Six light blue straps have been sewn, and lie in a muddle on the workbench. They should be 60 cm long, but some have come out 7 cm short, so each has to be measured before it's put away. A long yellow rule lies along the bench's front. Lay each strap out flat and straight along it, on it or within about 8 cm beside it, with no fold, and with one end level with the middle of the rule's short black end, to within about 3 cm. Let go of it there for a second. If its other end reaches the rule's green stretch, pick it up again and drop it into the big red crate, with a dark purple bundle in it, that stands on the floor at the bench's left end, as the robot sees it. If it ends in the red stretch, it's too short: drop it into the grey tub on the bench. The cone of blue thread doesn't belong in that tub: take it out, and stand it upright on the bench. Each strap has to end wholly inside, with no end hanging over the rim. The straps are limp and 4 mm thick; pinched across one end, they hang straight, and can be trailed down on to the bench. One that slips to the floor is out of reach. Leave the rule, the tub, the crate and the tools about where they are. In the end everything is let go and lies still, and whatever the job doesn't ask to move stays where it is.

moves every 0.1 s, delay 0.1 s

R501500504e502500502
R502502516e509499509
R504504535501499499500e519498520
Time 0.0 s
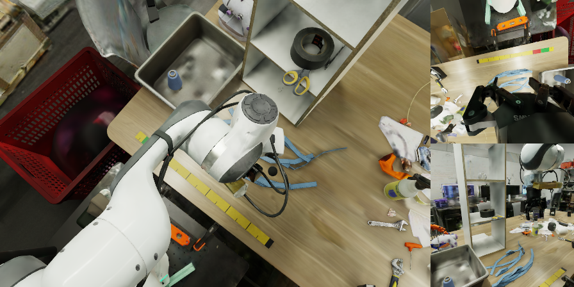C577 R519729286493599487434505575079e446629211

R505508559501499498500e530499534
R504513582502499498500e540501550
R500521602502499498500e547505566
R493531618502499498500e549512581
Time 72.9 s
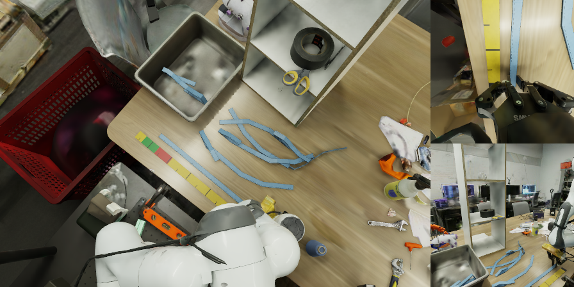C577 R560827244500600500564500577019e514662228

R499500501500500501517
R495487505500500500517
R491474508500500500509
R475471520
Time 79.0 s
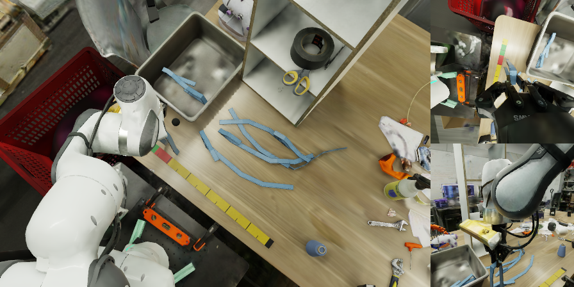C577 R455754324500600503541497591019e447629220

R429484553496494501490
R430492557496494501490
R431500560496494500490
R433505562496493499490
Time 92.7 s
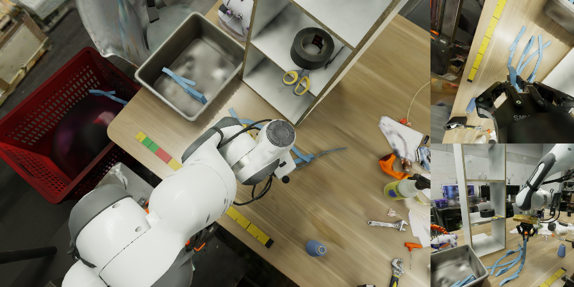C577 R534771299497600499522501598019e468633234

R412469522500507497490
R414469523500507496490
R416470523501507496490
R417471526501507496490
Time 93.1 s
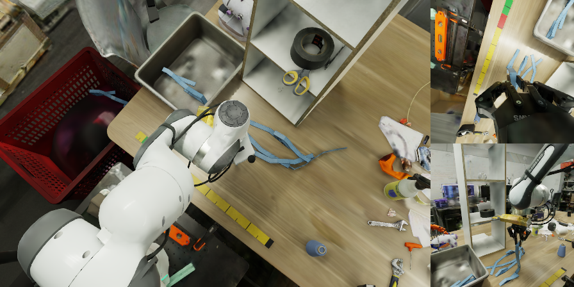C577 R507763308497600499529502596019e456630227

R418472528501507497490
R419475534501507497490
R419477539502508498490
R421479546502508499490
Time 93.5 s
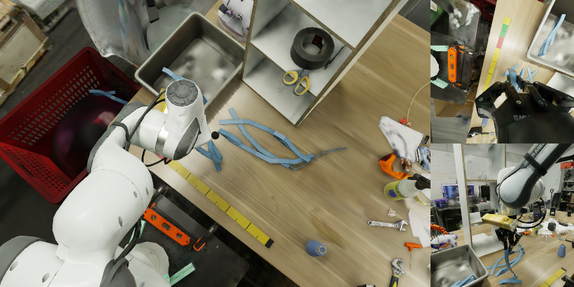C577 R481757317500600498536502593019e448629222

R422480552502508500490
R424482557502508500490
R423485562501508501490
R423487565501508501490
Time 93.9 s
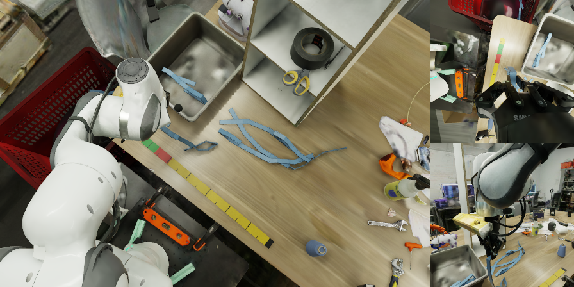C577 R454750332501600500544500590019e446630226

R424488567500507501490
R427481567500507501490
R429474567500507501490
R438459562500507501490
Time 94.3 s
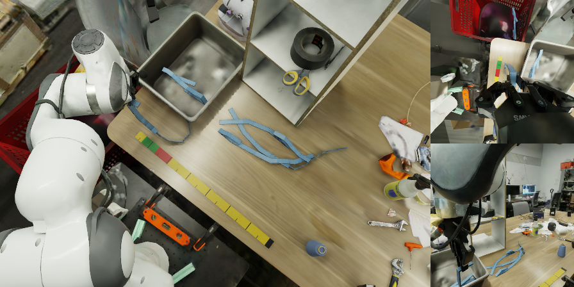C577 R432744347500600499551501586019e447632236

R446448556500507500490
R459435547501507500490
R469426539501507500490
R481420529501507500490
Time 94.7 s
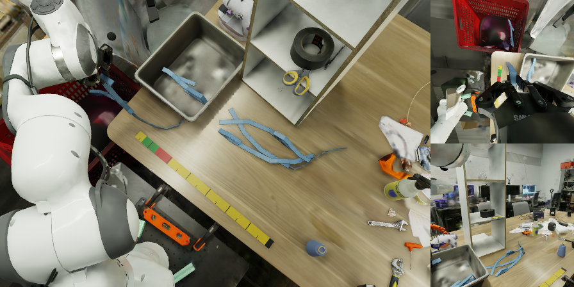C577 R420728356500600498556501583019e447633242

R489417523501506500490
R494417519501506500490
R496419516502506500490
R497434515502505501490
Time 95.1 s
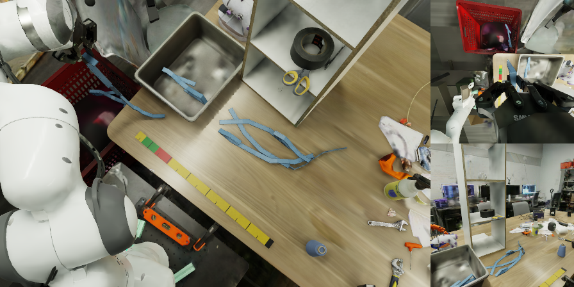C577 R418703358500600498562501579019e447633242

R497448514502504501490
R497467514501503501490
R497480515
R497491516
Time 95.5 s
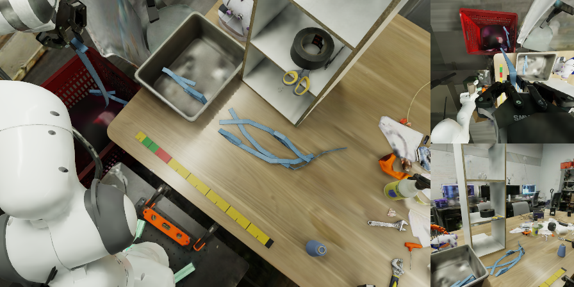C577 R418689358500600498564501576019e447634243

R498497516
R498500516
R499500515
R499499514
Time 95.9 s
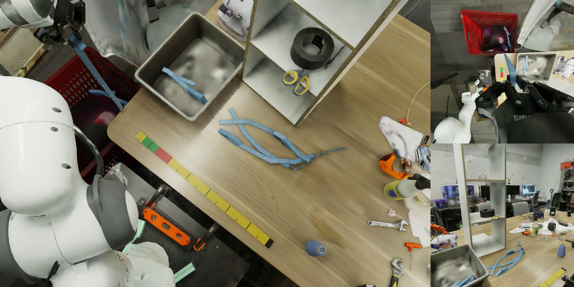C577 R418689359499600497565502576019e447634245

R499498513
R499498511
R499499508
R499500505
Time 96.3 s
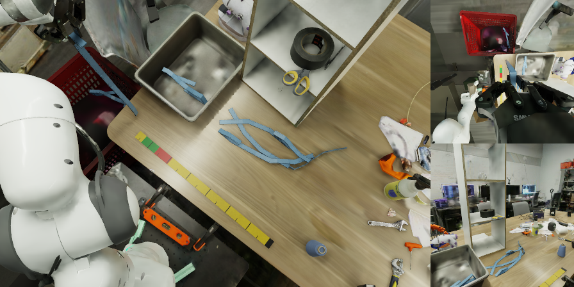C577 R418688361500600499565501576019e447635246

R499500503
hold
hold
hold
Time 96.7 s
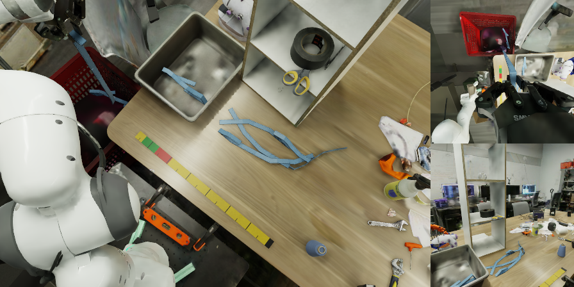C577 R418688362499600499565501576019e447635247

hold
hold
hold
hold
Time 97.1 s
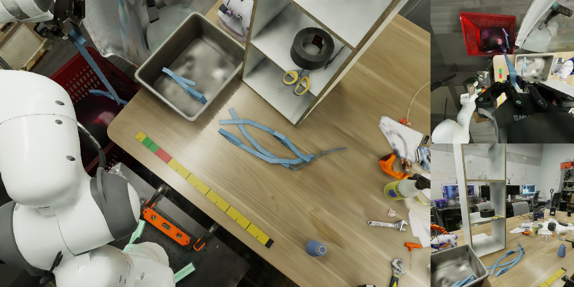C577 R418688362499600499565501576019e447635247

hold
hold
hold
hold
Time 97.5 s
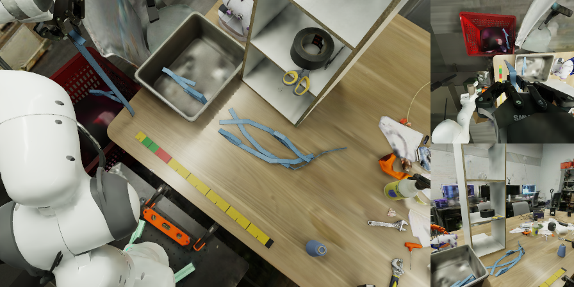C577 R417688362499600499565501576019e447635247

hold
hold
hold
hold
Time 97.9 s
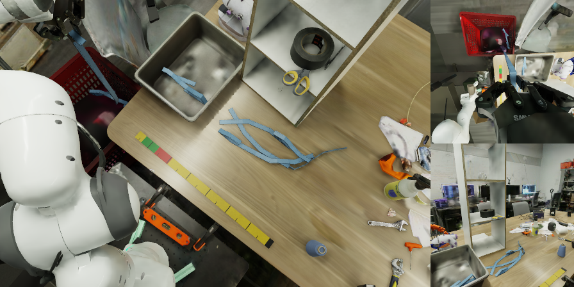C577 R417688362499600499565501576019e447635247

hold
hold
hold
hold
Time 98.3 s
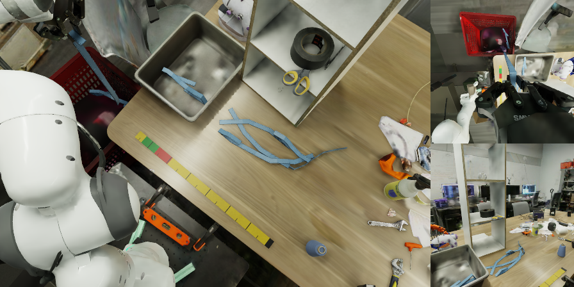C577 R417688362499600499565501576019e447635247

hold
hold
R512502489
R524504480
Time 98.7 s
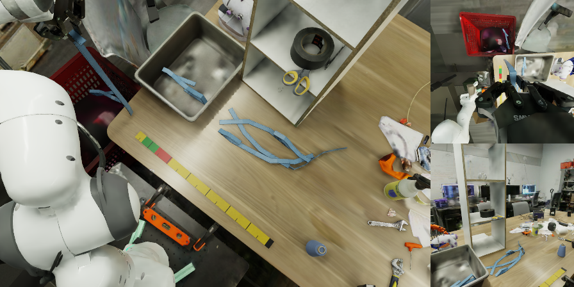C577 R418688362500600499565501576019e447635246

R539519467500499499490
R549532457499499500490
R556548448
R560559442499499501490
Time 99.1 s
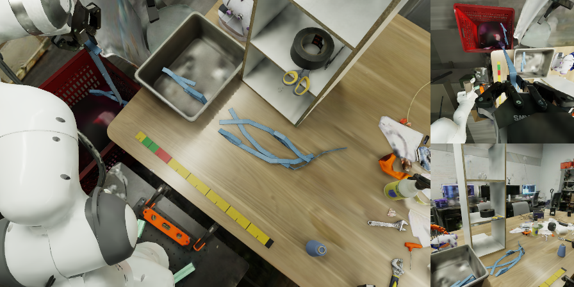C577 R431695354503600498565499576019e447632236

R560566440499499501490
R558569439
R555569440500498501490
R553568442
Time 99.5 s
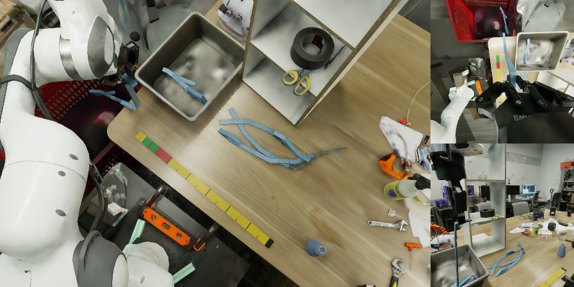C577 R451716339505600496566500575019e445629223

R551564445500498502490
R550561447
R549558450500499502490
R550556452
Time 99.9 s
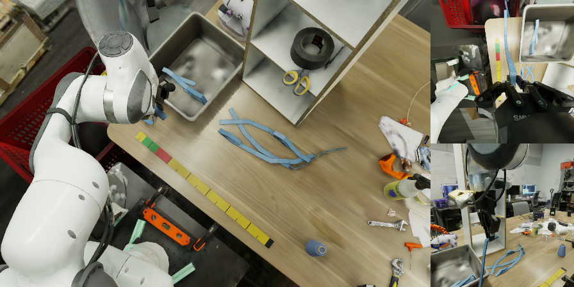C577 R470739321505600495566501575019e444629216

R551556453500498500490
R553555453
R554556454
R554556455
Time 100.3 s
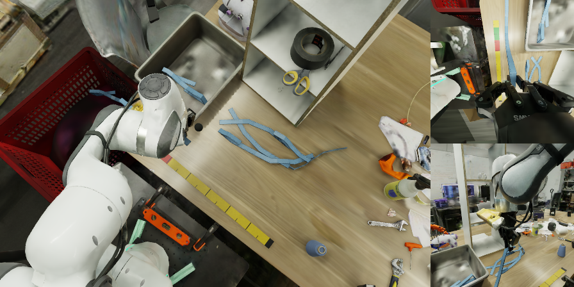C577 R486757307506600495566500575019e446629216

R555558456
R555559457
R556561457
R557562457500498502490
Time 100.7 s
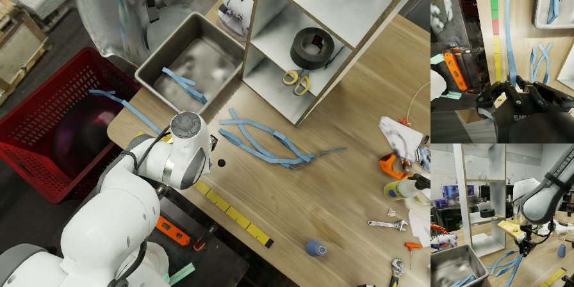C577 R500772294507600496566499575019e452629220

R558563457500498503490
R559564456500498504490
R560565455500498504490
R562567454500497503490
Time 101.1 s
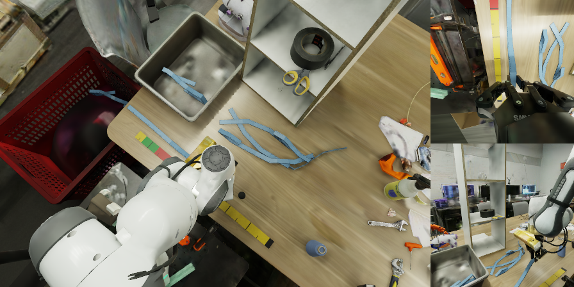C577 R517790277504600499566498575019e468633231

R563567455500498503490
R565568457500498503490
R559562463499499503490
R553556469500499503490
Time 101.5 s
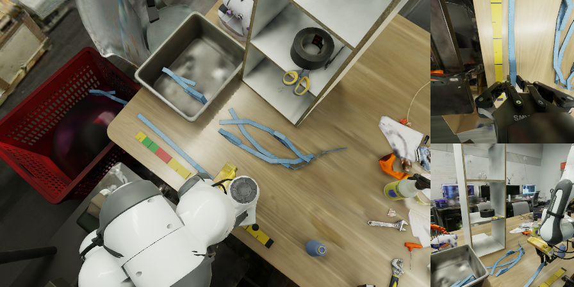C577 R532804264503600499566499576019e485640237

R547549475500499503490
R543544478
R543540478
R543538477
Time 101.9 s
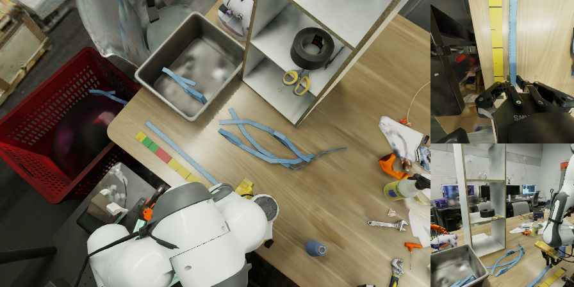C577 R544816254501600500566500575019e502651236

R540533478
R537530479
R533525481
R530521482500497501490
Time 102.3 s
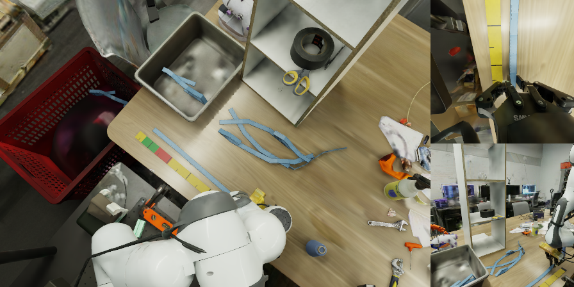C577 R553822248501600500566499575019e508656233

R524517486500497502490
R520514489499497502490
R513512494499497502490
R508510497499497503490
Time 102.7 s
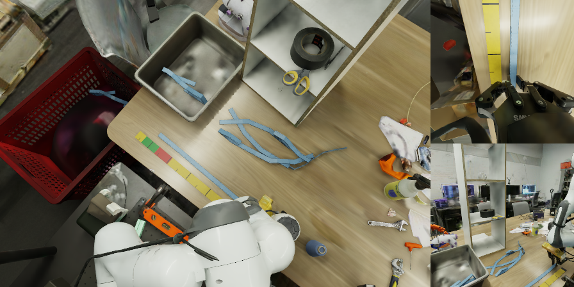C577 R558824244502600501566498575019e512659230

R504509499498497503490
R503508498498498503490
R502508497498498503490
R502508497498498503490
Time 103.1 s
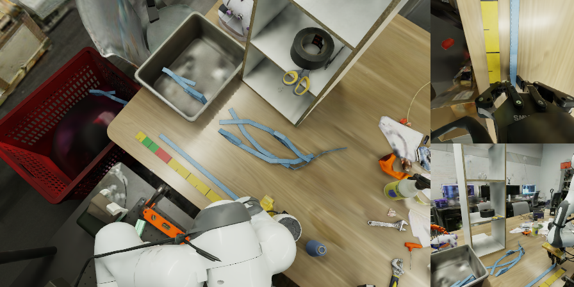C577 R559825245502600501566498575019e513660229

R503507497498498503490
R502506498
R502503498
R501501498
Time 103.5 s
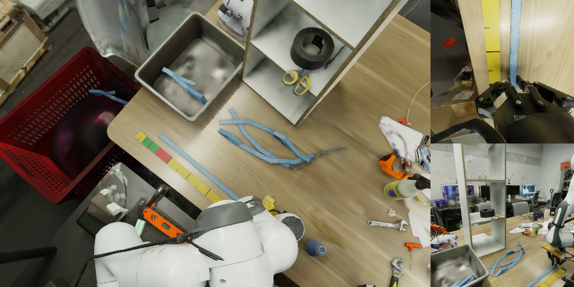C577 R559827244499600500565501576019e514661230

hold
R500499498
R500499498
R499499499
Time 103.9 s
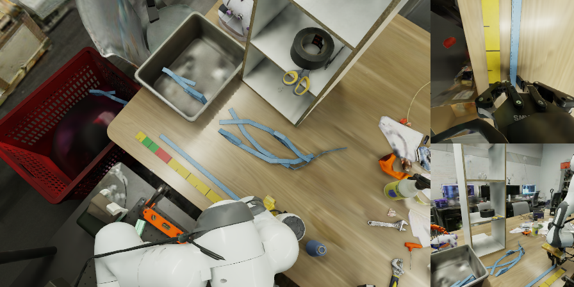C577 R560827244499600500565501576019e514662230

hold
hold
hold
hold
hold
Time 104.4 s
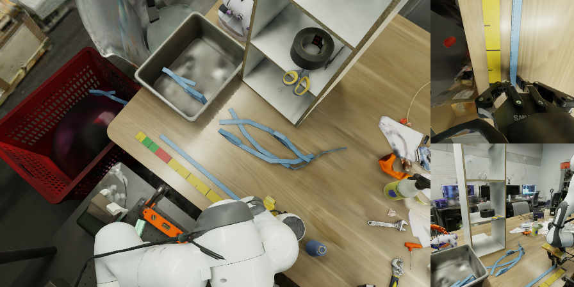C577 R560827244499600499565501576019e514662230

R499499501500500499517
R499499501501500499517
R494486505501500499517
R490474508501500499509
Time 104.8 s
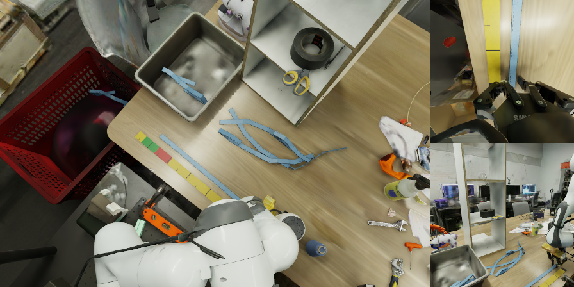C577 R559826244499600499564501577035e512660231

R474471522
R458471534
R441477547
R431482555
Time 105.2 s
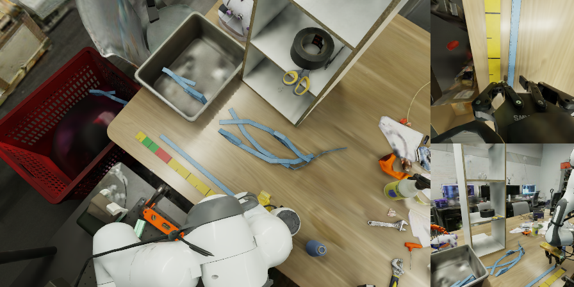C577 R551821252499600499562501578036e508657235

R428485556501503499500
R429487554500504499500
R432487552500504498500
R435487550501504498500
